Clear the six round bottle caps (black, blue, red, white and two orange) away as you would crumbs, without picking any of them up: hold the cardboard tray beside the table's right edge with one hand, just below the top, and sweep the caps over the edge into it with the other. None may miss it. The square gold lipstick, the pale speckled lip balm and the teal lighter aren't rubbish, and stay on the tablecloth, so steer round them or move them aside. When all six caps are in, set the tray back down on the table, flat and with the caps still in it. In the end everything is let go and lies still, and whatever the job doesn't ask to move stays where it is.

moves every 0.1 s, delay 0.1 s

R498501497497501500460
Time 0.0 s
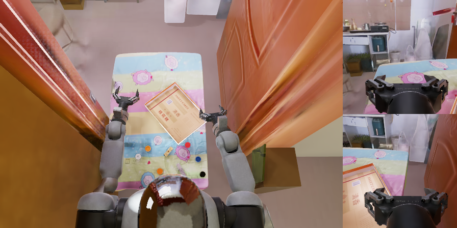C569 R554829388486557581599502516103e588785240 L444831418513527595599500486102e433791256

R497502495495502499460
R491500489491504499460
R487501483486505500461e552477531
R481499477484506501473e567466547
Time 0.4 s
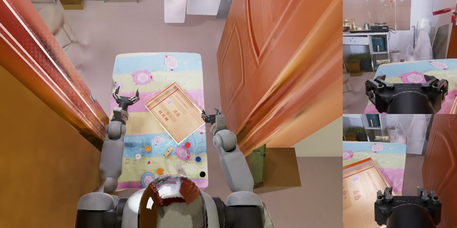C569 R551832383490568573599505509052e592783245 L444831418513527595599500486102e433791256

R485501472481507499484e552469550
R479503468480510501495e518487540
R478501471483513503500
R476500475485516505500
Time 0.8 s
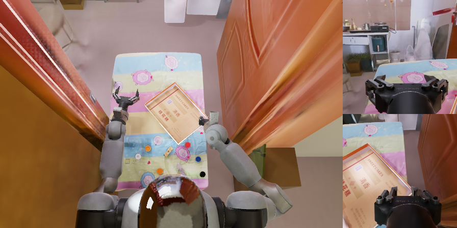C569 R546834371500585553599506491036e601778259 L444831418513527595599500486102e433791256

R477502476486519506500e470515517
R480501481488522506500e474510522
R484502483488524505500
R482503485488526505500
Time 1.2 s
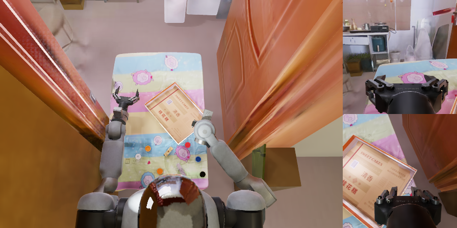C569 R535835360503594534591512460036e595777272 L444831418513527595599500486102e433791256

R499503488488528500500e549416602
R504503491489527498500e522431580
R505502496491524498500e502452556
R501501501494516499500
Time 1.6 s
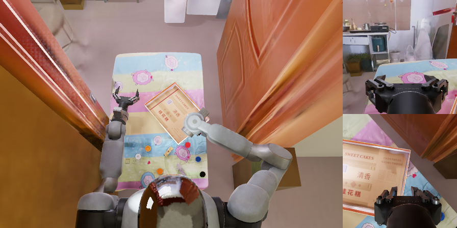C569 R534837355511598515570503428036e605757298 L444831418513527595599500486102e433791256

R499500502497510499500
R499501499498505500500
Re501494505
Re501495503
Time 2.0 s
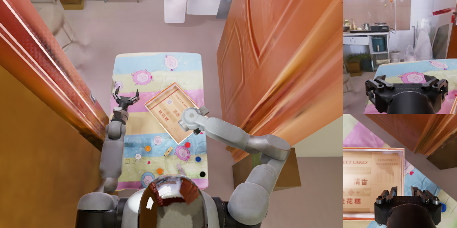C569 R533837355512599511563501423036e603753304 L444831418513527595599500486102e433791256

R502499502
hold
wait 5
R501509501
R501518502
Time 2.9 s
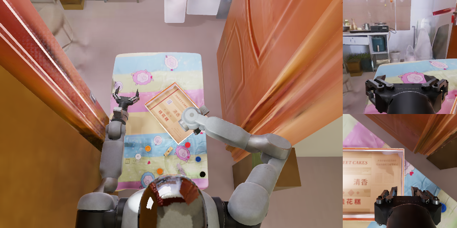C569 R533837356512599512563502422036e603752305 L444831418513527595599500486102e433791256

R501528500
R500532499e495498506
R501526499500500499484e497493509
R504516502500500498484
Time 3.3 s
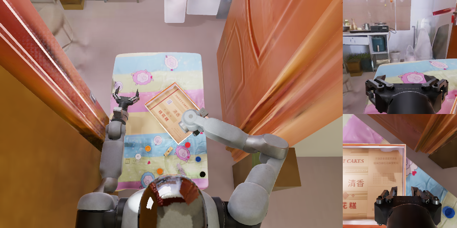C569 R534848356512599511563501422032e602753305 L444831418513527595599500486102e433791256

R500507501500500500468
R499503500500500500476
R499501498500500500487
R499501498
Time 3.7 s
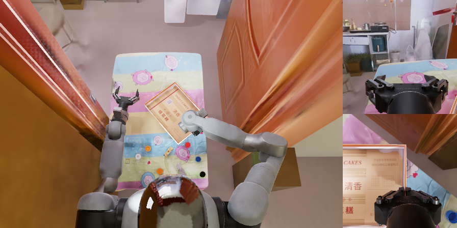C569 R534850357513599512562501422003e601752306 L444831418513527595599500486102e433791256

R499501498
R499501498
R499501498
R500501498
R500493498
R499484498
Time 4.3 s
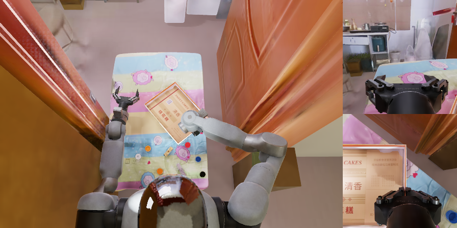C569 R534849356513598511562501422003e601751307 L444831418513527595599500486102e433791256

R499477501e506480511
R498474506e506476513
R501482508
R500492505
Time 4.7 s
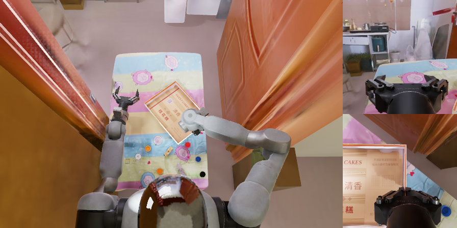C569 R534842356513599511562501422003e603747309 L444831418513527595599500486102e433791256

R500498502
R500497503
R500497503
R500497503
R500498503
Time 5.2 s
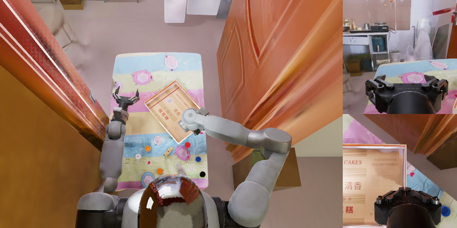C569 R534842356513599511562501422003e603746309 L444831418513527595599500486102e433791256

R500498502
R499499501
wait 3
R506500491500502500498 L504499501499500496460
R512500482500504500498 L508498502497501493460
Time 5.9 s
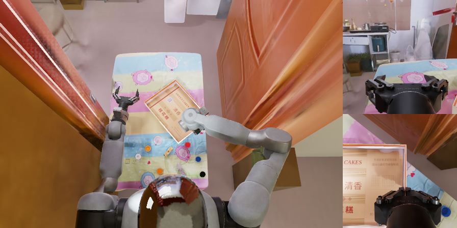C569 R534841356513599512562501421003e605745308 L445831418514527595599498486093e433791257

R522501466499508500498 L519494504494502485460e492498509
R527502455499510500498 L527489507492503478460e491497513
R531502449499511500498 L536486508490505475461
R531501448500512500498 L541486507488506471473
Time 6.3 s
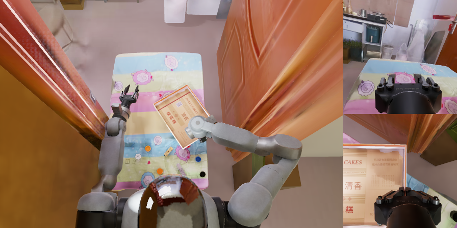C569 R545841341514599509550501413003e614744299 L455828420527532591593468484035e432790261

R531501447500512500498 L543487507487507470489e502496524
R530501446499511500498 L542489506487507471500e497494526
R531501446499511500498 L544491504487509474500
R530501446499512501498 L548492501487510475500
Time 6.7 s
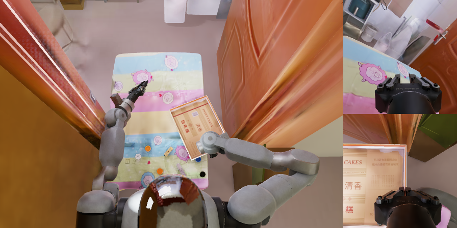C569 R559841323516598508535502406003e625743280 L474822422550530581569429484024e434788271

R530502444498513501498 L549491500488510477500
R531502444498513500498 L549492499489511479500e498489531
R531501445499513500498 L552494495490514482500e491485534
R531501444499513500498 L552499490491517487500
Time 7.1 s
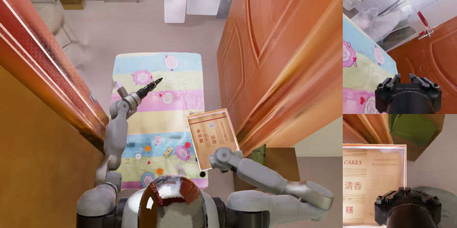C569 R572841303516599505517502402003e631744251 L495817422571521567540410485024e435783284

R532501445499513500498 L553501485494519492500
R532502445499512500498 L550503482497520497500
R523514459498508500498 L545506477501522504500
R514526473498505499498e484507463 L543509474505523510500
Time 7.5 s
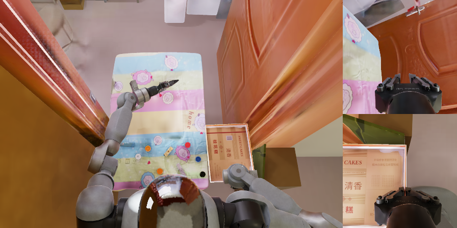C569 R584843285516599502502502400003e631740227 L517815415589517542528406479024e431774300

R507533488e476525469 L535510472509523514500
R502534491 L533508470511523516500
R499529496 L527509469514523518500
R497525498e477524485 L524507468516524519500e498472525
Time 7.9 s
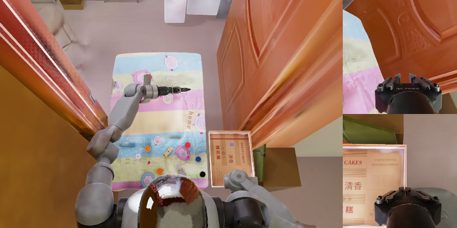C569 R585855283517598501500501400003e624746217 L530819403593534516538419454024e432763312

R495519498e475523482 L519507466516524520500e494471523
R494516496 L515509465517525521500
R498509496 L511510464517525521500
R500504498e489506490 L511509463517525520500
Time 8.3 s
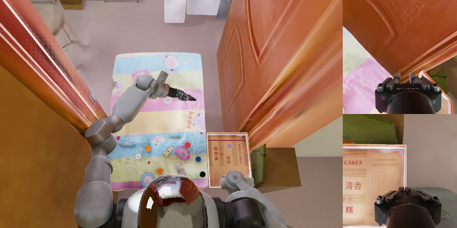C569 R583861282517599501499501400003e618752213 L536823390580560496538445425024e431752320

Re487506488 L509508463517525520500
R499501496 L506509461517525520500e503465520
R501501496 L501511461517525520500
R501501497 L498513459516525520500
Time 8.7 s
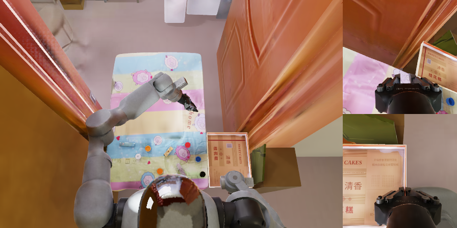C569 R584861283517599501500501400003e615754210 L538828377555583490521474406024e433739328

R500501498e489505490 L494515458514524520500
Re487506489 L489516457514523520500
L482518456513521518500
L477520453511519517500
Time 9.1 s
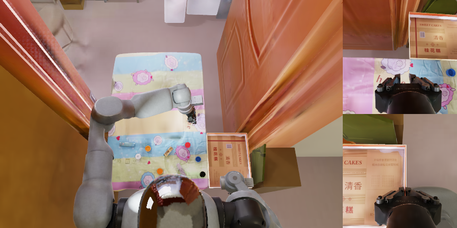C569 R583861282517599501500501400003e613755209 L535834361528596494495495400024e440720334

L469522451508511512500
Re490504492 L464521451506505507500
Re489504491 L461519458500496500500
L466514465497490494500
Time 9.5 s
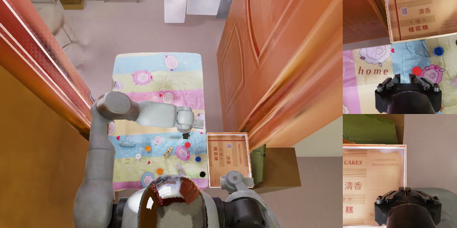C569 R583861282517599501500501400003e612756208 L523842344518598500489502401024e441709336

L477509479496490493500e467501498
L489505482496493494500e488491499
L496500497500497498500
L495501498
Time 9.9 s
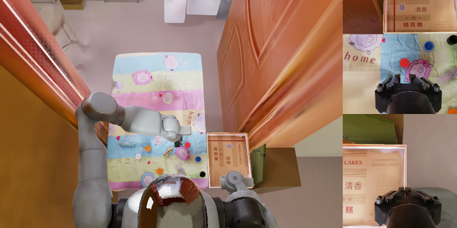C569 R584861283517598501500501400003e611756207 L516844338525597500501500400024e432710335

hold
hold
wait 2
L502507500500500499500
L503514500499500498500
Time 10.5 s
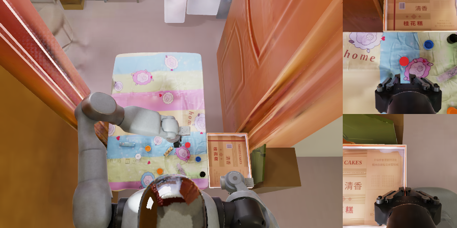C569 R583861282517598501500501400003e610757207 L517845338526597500500500400024e432711335

L505518499499500496500
L508517500500500495500e506510500
L515511500500500494500e505509499
L520505501500500493500
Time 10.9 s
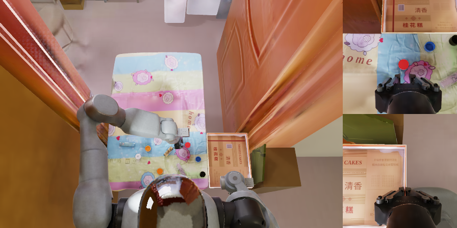C569 R583861282517598501500501400003e610757207 L521851337532595499500499400024e433715335

L533501500500500492500
L542501500500500492500
L549500500500500491500
L548501501500499491500e510530494
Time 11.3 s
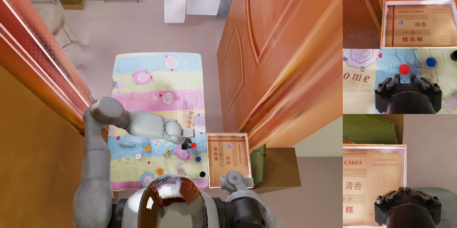C569 R583861282517598501500501400003e610757207 L536851337543590499500499400024e438721334

L549501501500499491500e510533492
L550501499499499492500
L530482497500499495507
L508465494500498499507e486494501
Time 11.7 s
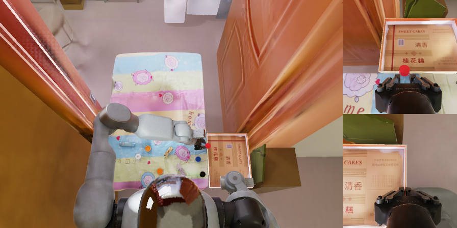C569 R583861282517598501500501400003e610757207 L554849336552585500500499400025e440729332

L477475478500496504496e470496500
L460493460499494507494
L452503450498495510495
L457502454498496509500
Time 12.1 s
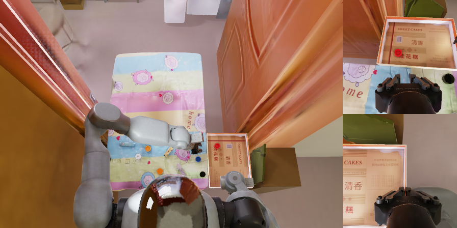C569 R583861282517598501500501400003e610757207 L540844326542590504509500400023e432727332

L470500467498497507500e496489502
L479501477498497505500e506483505
L491499492
L496500496
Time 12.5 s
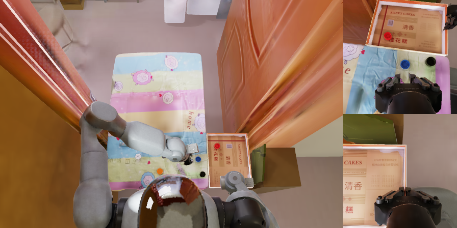C569 R583861282517598501500501400003e610757207 L530844316535593504514499401023e430725332

hold
hold
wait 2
L502507500
L503515500501500499500
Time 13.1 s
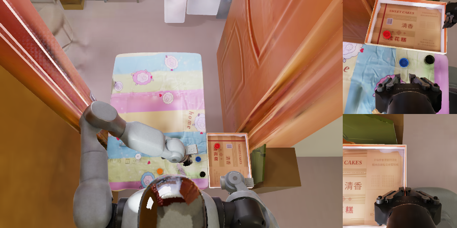C569 R583861282517598501500501400003e610757207 L531845316536593504514499401023e431725332

L505519500501500498500e511504500
L507518501500500497500e511503500
L512511504500500495500
L515506505501500494500
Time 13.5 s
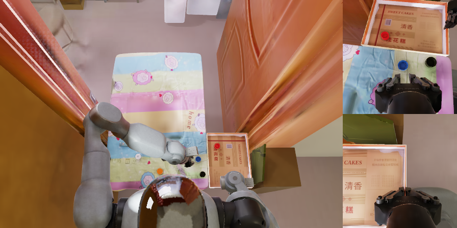C569 R583861282517598501500501400003e610757207 L535851317541591505513499401023e435728332

L525503503501500494500
L534502503501500494500
L542500505500500493500
L543501507500500494500e515523492
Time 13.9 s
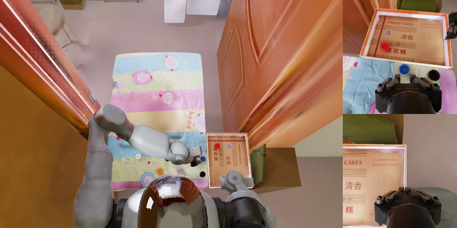C569 R583861282517598501500501400003e610757207 L547851318549587505513499401023e438732331

L526484501501498496507e499515495
L509468492500497497507
L484476470499495500496
L467493454499493504495
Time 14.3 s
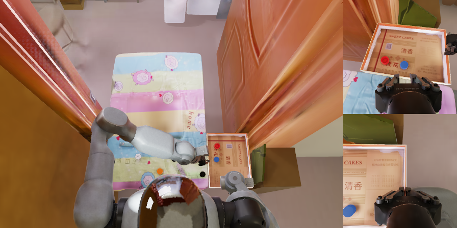C569 R583861282517598501500501400003e610757207 L552843317552585511518501402027e437737329

L460504442497493508500
L465502447497493509500
L475501463497495508500
L483500474497497506500
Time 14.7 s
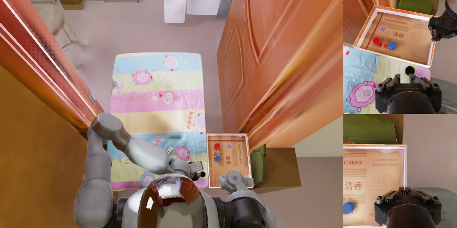C569 R583861282517598501500501400003e610757207 L538845297539591511528500404023e434742327

L494499490499499503500e506498502
L499500494e506495503
hold
hold
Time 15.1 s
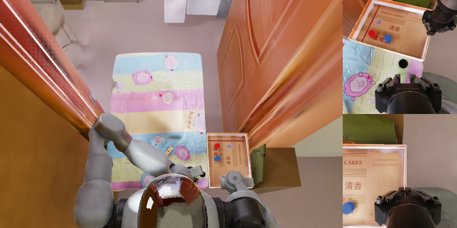C569 R583861282517598501500501400003e610757207 L536844294537592511529500404023e435743327

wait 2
L501508500
L502515501500500498500
L504518503
L505518504500499499500
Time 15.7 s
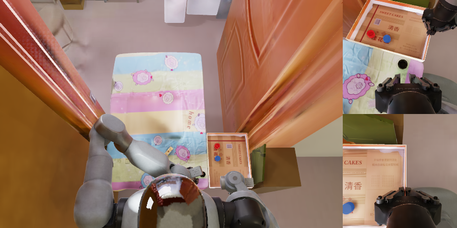C569 R583861282517598501500501400003e610757207 L537849294539592510529499404023e436744326

L516511508502499496500
L522505508502500494500
L535502511501500495500
L545502513501500497500
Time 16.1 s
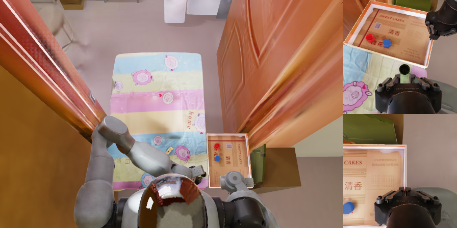C569 R583861282517598501500501400003e610757207 L546852298544589512529499404023e439746325

L529482510500499502507
L503466506499497507507e507493504
L472473502498495510496e487491505
L447490496495493512494
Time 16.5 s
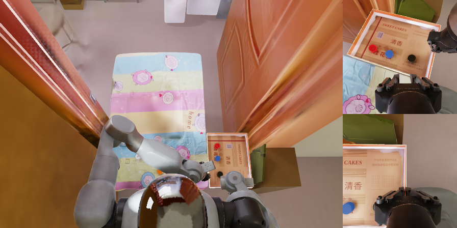C569 R583861282517598501500501400003e610757207 L549843300537592512533499406028e442745326

L432501498494492515500
L435499498494492516500
L436499499492492519500e490473511
L436499500491492520500e496468513
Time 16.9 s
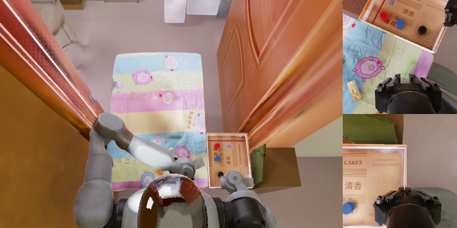C569 R583861282517598501500501400003e610757207 L521844297511599503545497411023e434739328

L435500505492492520500
L433503503490491520500
L437503504491492517500
L441503505493492514500e488475506
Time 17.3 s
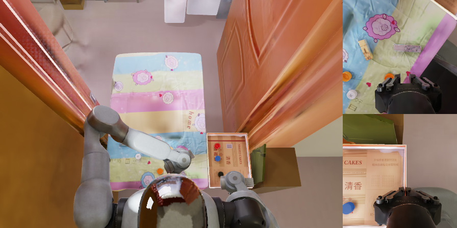C569 R583861282517598501500501400003e610757207 L495844296485598488555498417023e431730331

L456502502494494511500e496475506
L470501505496496508500
L486501503498498504500
L495500502
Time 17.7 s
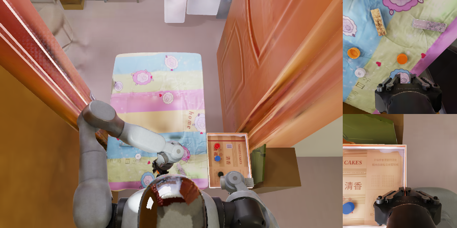C569 R583861282517598501500501400003e610757207 L481844296475595480561499421023e429723333

hold
hold
hold
L500507501501501499500
L501515502502501497500
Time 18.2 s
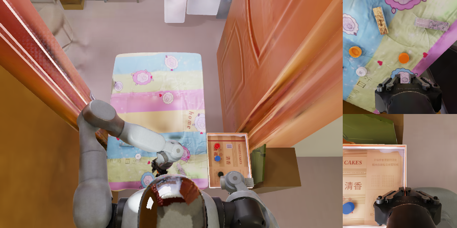C569 R583861282517598501500501400003e610757207 L482845297476595481560500420023e429723333

L503517501501500497500
L504515504501499498500e508499501
L511508510502499497500e512492504
L515503515504500496500
